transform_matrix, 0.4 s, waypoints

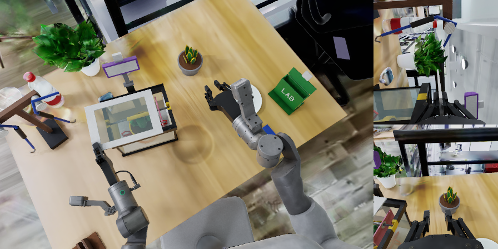R 514 -56 295, 90 34 -26, 35 -94 0, 26. L 424 320 208, 94 34 0, 0 0 100, 4. Camera 177 83 1025, 31 -6 -95, -18 -98 0
right matrix: 0.243 0.354 0.903 0.514 0.096 -0.935 0.340 -0.056 0.965 0.004 -0.261 0.295; gripper: 0.026
left matrix: -0.341 0.000 0.940 0.424 0.940 0.001 0.341 0.320 -0.001 1.000 -0.001 0.208; gripper: 0.004

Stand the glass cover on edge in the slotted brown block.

right matrix: 0.243 0.354 0.903 0.514 0.096 -0.935 0.341 -0.056 0.965 0.004 -0.261 0.295
left matrix: -0.211 0.026 0.977 0.427 0.975 -0.058 0.213 0.354 0.062 0.998 -0.013 0.227; gripper: 0.000
